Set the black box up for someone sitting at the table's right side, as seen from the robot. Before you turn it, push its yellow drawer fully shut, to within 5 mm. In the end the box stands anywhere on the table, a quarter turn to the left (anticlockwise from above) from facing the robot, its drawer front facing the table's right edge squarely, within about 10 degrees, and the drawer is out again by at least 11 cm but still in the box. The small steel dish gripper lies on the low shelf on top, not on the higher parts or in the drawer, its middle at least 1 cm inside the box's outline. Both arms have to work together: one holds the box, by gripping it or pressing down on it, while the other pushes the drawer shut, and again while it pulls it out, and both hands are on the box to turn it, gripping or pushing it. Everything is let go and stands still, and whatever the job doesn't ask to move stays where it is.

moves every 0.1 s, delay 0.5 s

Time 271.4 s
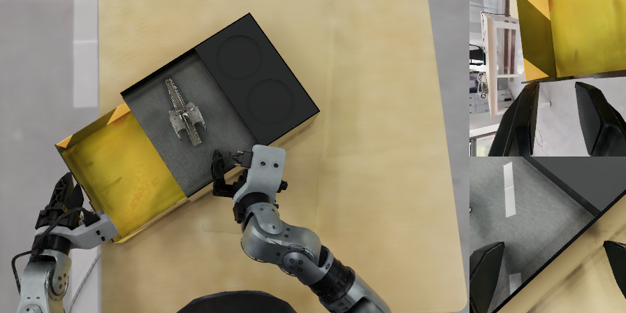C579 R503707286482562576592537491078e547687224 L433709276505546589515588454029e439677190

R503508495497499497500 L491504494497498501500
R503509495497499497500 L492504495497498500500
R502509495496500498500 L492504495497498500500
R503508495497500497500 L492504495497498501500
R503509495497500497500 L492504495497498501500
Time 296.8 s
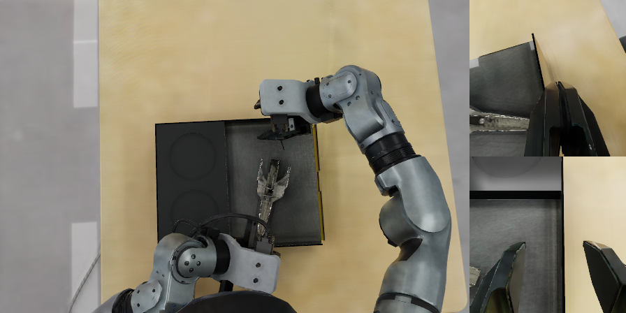C579 R511699297429571492494504600045e557655257 L517697244576565498481520404000e454688219

R508488501507500503500 L493500501
R509488501510500502500 L492499502e489493503
R511488501512500502500 L492499502e488492503
R508488502511500502500 L494499501
R508489503512500502500 L495498501
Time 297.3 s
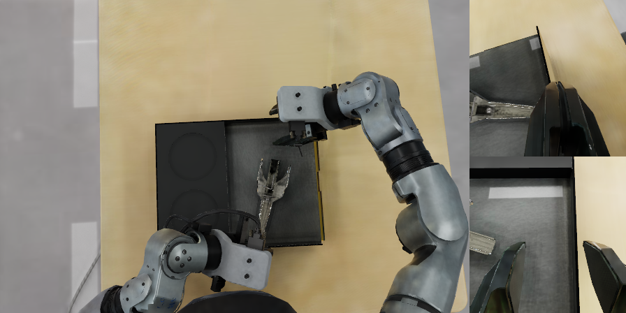C579 R517699295430571492494505600045e562655254 L514696246576565499481521404000e451686220

R510489503513500501500 L493499503
R512489503514501500500 L492499503499500501500
R509489505512501501500 L493499502
R508488505513500501500 L493499501
R509488505514500501500 L492499502e490493500
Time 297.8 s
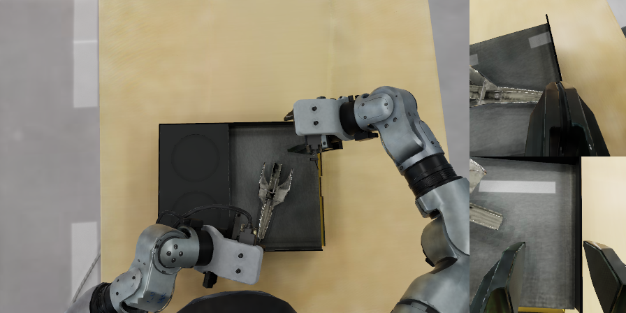C579 R522699293431572498493496600045e569655250 L512696247576566498481520404000e448684220

R513488503515501500500 L492499503e489492500
R508488504513500501500 L494499502
R508488504513500501500 L495498502
R508489503514500501500 L493498503
R512490501515501500500 L491499504500500500500
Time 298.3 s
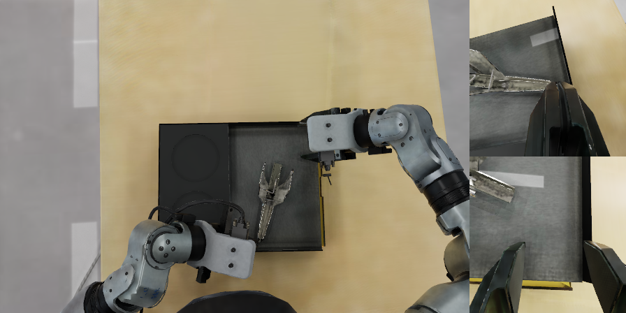C579 R529700290433574508494484598045e575653244 L508696249575566499482520404000e446683220

R507488503514500501500 L493499502
R507488502514500501500 L492499502
R507489501514500500500 L492498502499500500500e491492501
R510491499515500500500 L491499503e490491501
R505490501513500500500 L493498502
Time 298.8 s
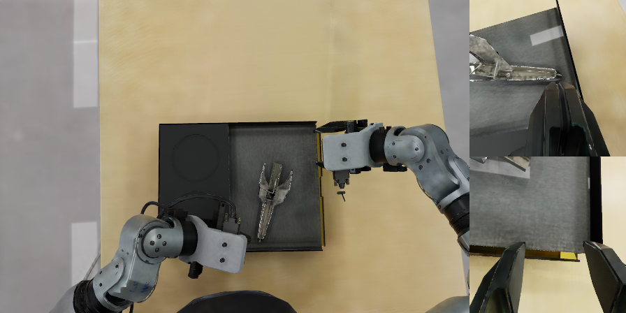C579 R534701288435574517494473596045e580651239 L506695250575566500482520404000e443681220

R505491499513500500500 L495498503
R504491498514500500500 L493498504
R506493495515500500500 L491498504499500500500
R502492498513499500500 L492498503
R501493497513499500500 L492498503
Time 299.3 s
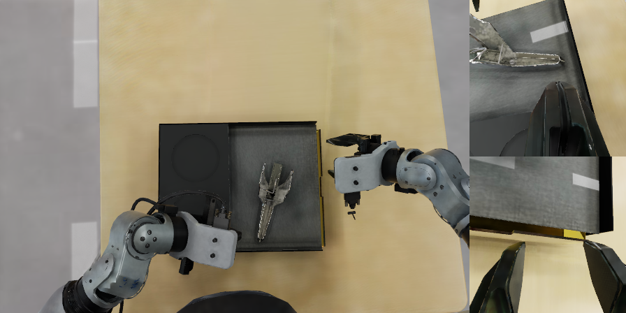C579 R540702284438573528494459591045e584647232 L503696252574567500482519404000e440679220

R501494496513500500500 L492498503
R503496492514500499500 L491498503499500501500e491491500
R501495495512500499500 L492498502e491491501
R500497494511500499500 L493498502
R499498492512500499500 L495499502
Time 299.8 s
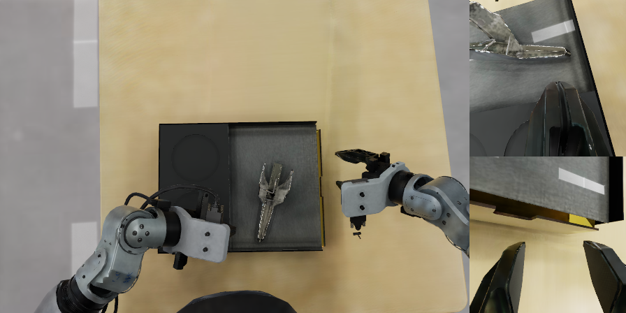C579 R542703280440570538493448585045e585643228 L501695254574567501483520403000e439678220

R500500489512500498500 L492499504
R499499492511499498500 L492498504
R499499492511500498500 L492499503500499500500
R499500491511500498500 L493501502
R498501489511500498500 L493502502
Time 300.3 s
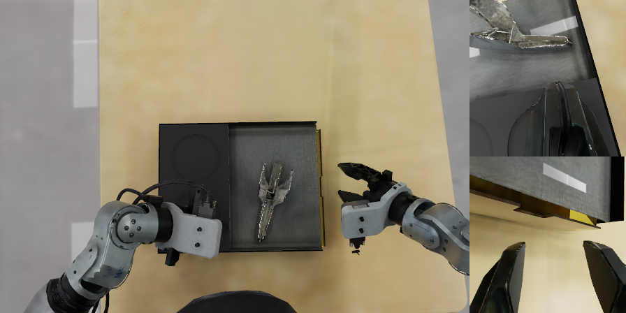C579 R543704275442565549493436577045e586640225 L497695255573568500483518403000e437675220

R498500491510499498500 L493502503e494493499
R497500491509499499500 L494503502e494493499
R498500492509499499500 L496504500
R498500492508500500500 L499503499
R498500492507500500500 L498503499
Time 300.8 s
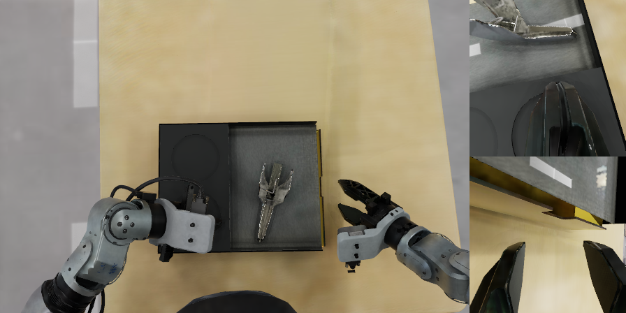C579 R544706269446561558490427567045e587640222 L495696257573568501484519403000e436675219

R498500493506499500500 L498503500
R497500493506499500500 L497503500
R498499495505499500500e501506492 L497503500
R498499495504499500500 L498502500
R497497498505499500500 L498502500
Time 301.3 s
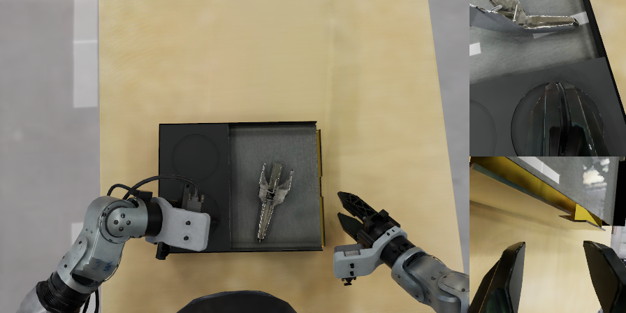C579 R543707266448556565489420560045e587642220 L494698257573568501484519403000e435674218

R497497499505499500500 L499502500
R497498497505499500500 L499502499500500500500
R498498495504499500500 L499502499
R497499494503499500500 L498502499
R497499495503499501500 L498503499
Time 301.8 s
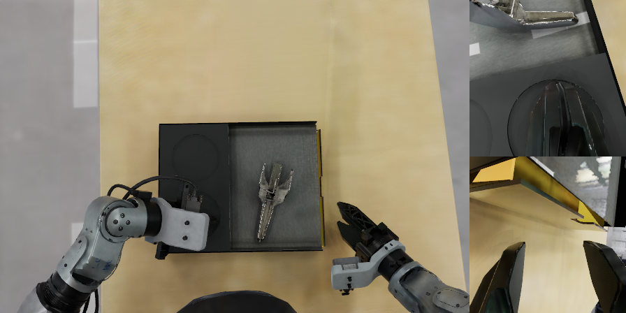C579 R543709263449553567488418555045e587644217 L493699257573568501484518403000e435674218

R497499495503499501500 L498504499
R498499495503499500500 L498504499
R499500495503500500500 L497505499
R498500495504499500500 L497506499497498501500
R498500494503499501500 L497507499497498501500
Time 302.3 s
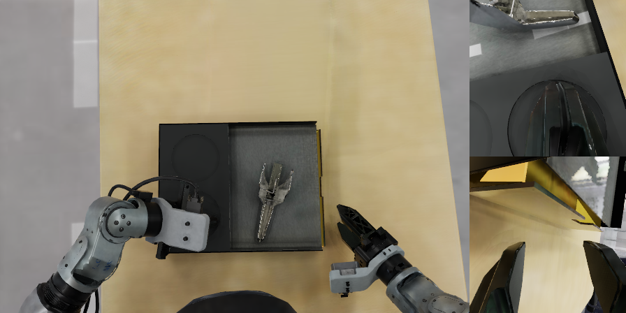C579 R543709262449551570486415552045e587646216 L494700257574568501483520403000e435674218

R499500494503499500500 L496507498497498502500
R499499496 L496507498497498502500
R499499497 L496506498497498502500
R499499498 L495506498497498502500
R499499498 L495506498497498502500
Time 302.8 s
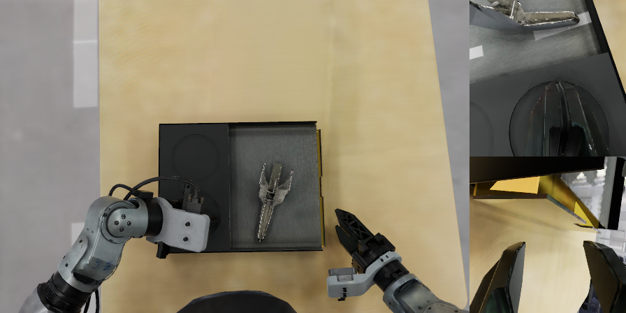C579 R543709260450548572486413548045e587648214 L494700258574567501483521404000e435674218

R499499497 L495506498497498501500
R498499498 L495507498497498501500
L495507498496499502500
L495506497496499502500
L495506497496499502500
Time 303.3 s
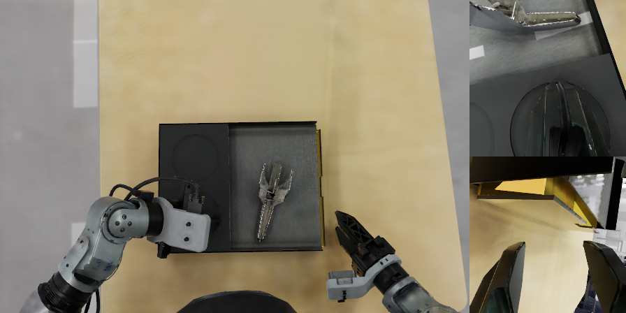C579 R543710260450547573486412546045e587648214 L494700258574567502483522404000e435674218

L495506498496498502500
L495507497496498502500
R497499497 L495506497496498502500
R494499494 L495506498496498502500
R493499493 L495507498496498502500
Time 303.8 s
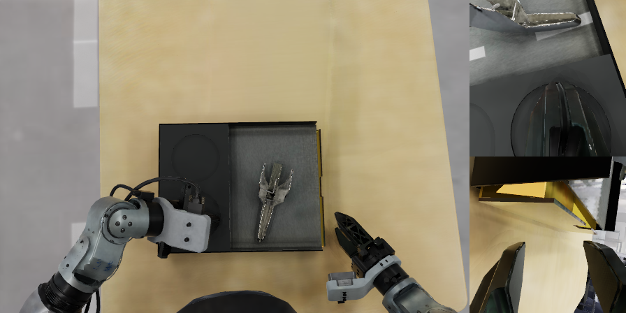C579 R542709259449546573486412546045e587648214 L494700258574567502483522404000e435674217

R493500493 L495507497496498502500
R494501494 L495506498496498502500
R494502493 L495506498496498502500
R494502494 L494507498496498502500
R495502494 L494506498496498502500
R496502495 L495506498496498502500
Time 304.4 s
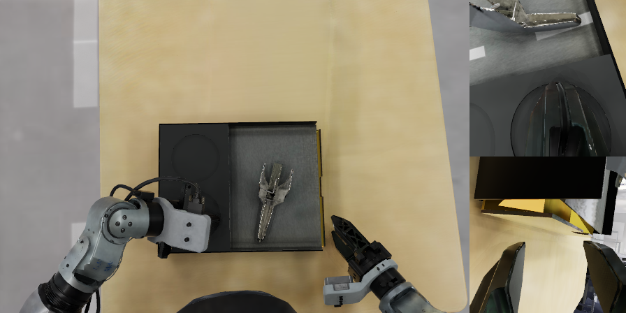C579 R540708257449545573487412545045e587649213 L494700258574567502483522404000e435674217

R496502495 L495506497496499502500
R496502495 L495507497496499502500
R497502495 L495507498496498502500
R498504496 L495506498497498502500
R499505496 L495506498497499502500
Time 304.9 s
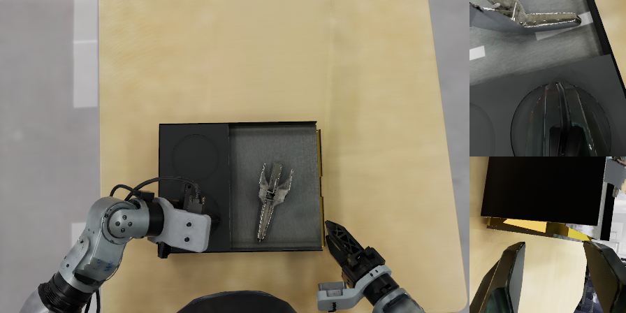C579 R538708256449545573486411544045e587651211 L494700258574567502483522404000e436674217

R500506497 L495506498496499502500
R501507497 L495506498496498502500
R500507497 L495506498497498501500
R500507497 L495506497497498501500
R500506497 L495507497496498502500
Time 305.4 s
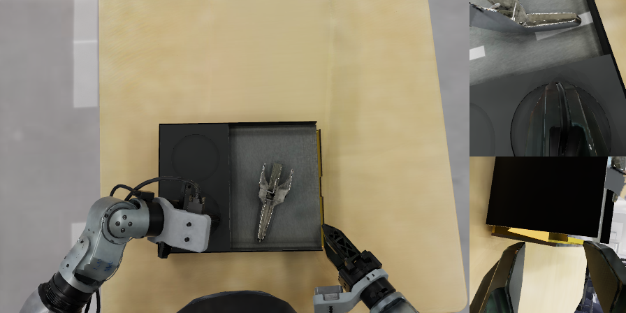C579 R537709254449545573487411544045e587651211 L494700258574567502483522404000e436674217

R500506497 L495506497496499502500
R500505498 L494507497496498502500
R501504498 L494506498496498502500
R502504499 L495506498496499502500
R502504499 L495507497496499502500
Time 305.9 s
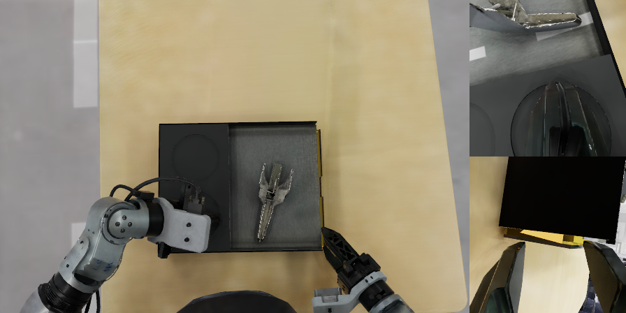C579 R537711253449545573486412545045e586653210 L494700258575567503483523404000e436674217

R502504499 L495506497496498502500
R502504499 L495506498496498502500
R502504499 L495506497496498502500
R502503499 L494507498496498502500
R502503499 L494506498496498502500
R505503499 L495507497496499502500
R510504499 L495506497496499502500
R515504499 L495506497496499502500
R519504500 L495506498496499502500
R521504500 L495506498497498502500
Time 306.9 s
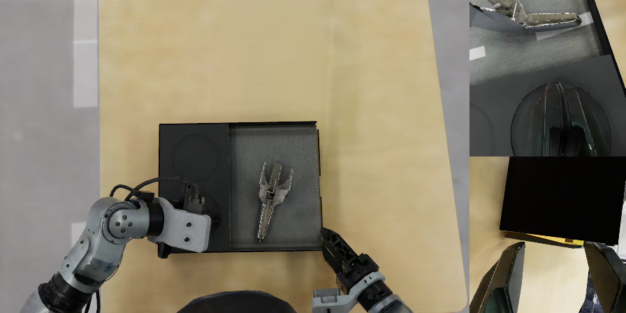C579 R536711253448544573487411544045e586653210 L494700258574567503483522404000e436674217

R521504500 L495506498497498502500
R521504500498502499500 L495506498497498502500
R522504500498502498500 L494507497496498502500
R523504500498502498500 L494507498496498502500
R518504500498502498500 L494507498496498502500
R517504500498502499500 L495507497496498502500
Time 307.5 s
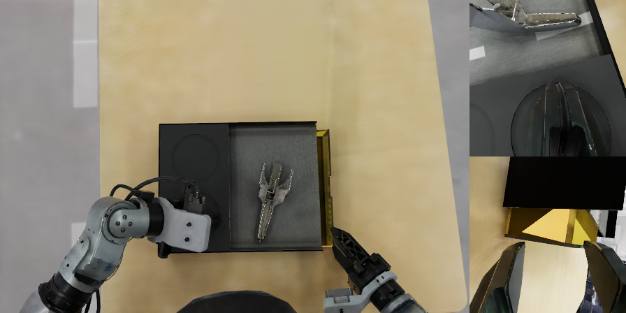C579 R542711254447544573486411543045e587650211 L494700258574567502483522404000e436674218

R519504500498502499500 L495506497496499502500
R522504500498501498500 L495506497496499502500
R523504500498501498500 L494507498496498502500
R523504500498502498500 L495506498496498502500
R523505500498502498500 L495506498496498502500
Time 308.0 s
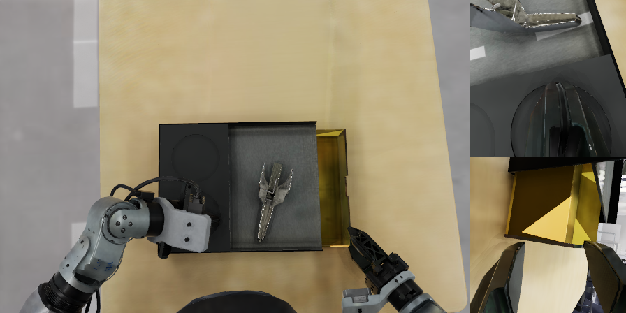C579 R548711254447543573487411544045e587647213 L494700258574567502483522404000e436674218

R522504500498502498500 L495506497496499502500
R519504500498502498500 L495506498496498502500
R518504500498502497500 L495506498496498502500
R517504500498501498500 L495506498496498502500
R518504500498501497500 L494506498496498502500
